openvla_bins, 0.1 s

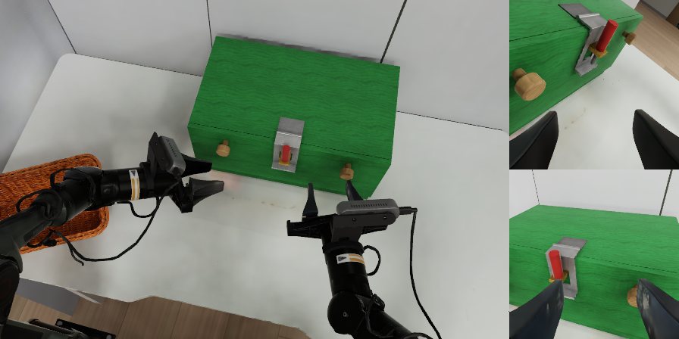R 131 36 787, -6 -79 61, 100 -6 3, 60. L -83 12 854, 90 -8 44, 40 58 -71, 59. Camera 990, 0 -42 -91

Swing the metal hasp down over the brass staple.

128 128 128 128 128 128 154 128 128 128 128 128 128 153
